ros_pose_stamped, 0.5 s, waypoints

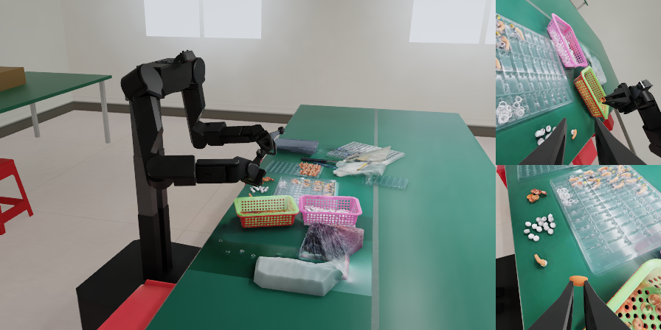R 442 -92 111, 15 74 -66, 96 -26 -7, 10. L 410 177 156, 63 -74 -23, -28 -50 82, 29. Camera 989 -1731 815, -32 88 -34, 94 34 0
right_pose: {position: {x: 0.4417, y: -0.0921, z: 0.1107}, orientation: {x: -0.731, y: -0.542, z: -0.309, w: 0.275}}
right_gripper: {position: 0.0099}
left_pose: {position: {x: 0.4105, y: 0.1765, z: 0.1560}, orientation: {x: 0.783, y: 0.056, z: 0.369, w: 0.497}}
left_gripper: {position: 0.0286}

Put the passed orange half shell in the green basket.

right_pose: {position: {x: 0.4607, y: -0.1390, z: 0.1133}, orientation: {x: -0.794, y: -0.518, z: -0.251, w: 0.196}}
right_gripper: {position: 0.0061}
left_pose: {position: {x: 0.4057, y: 0.2578, z: 0.1477}, orientation: {x: 0.795, y: 0.013, z: 0.434, w: 0.424}}
left_gripper: {position: 0.0297}
